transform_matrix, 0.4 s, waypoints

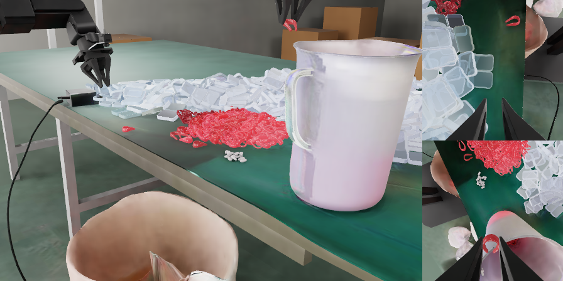R 426 -220 293, 7 19 -98, 94 -35 0, 20. L 366 390 86, 6 -55 -83, -100 -10 0, 19. Camera -161 -726 337, 60 73 -33, 77 -63 1
right matrix: 0.344 0.936 0.074 0.426 0.917 -0.352 0.188 -0.220 0.202 0.003 -0.979 0.293; gripper: 0.020
left matrix: 0.082 -0.995 0.055 0.366 -0.831 -0.099 -0.548 0.390 0.551 -0.001 -0.835 0.086; gripper: 0.019

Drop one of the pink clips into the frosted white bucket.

right matrix: 0.346 0.935 0.079 0.438 0.910 -0.355 0.214 -0.269 0.228 -0.002 -0.974 0.298; gripper: 0.015
left matrix: 0.081 -0.995 0.055 0.366 -0.831 -0.098 -0.548 0.390 0.551 -0.002 -0.835 0.086
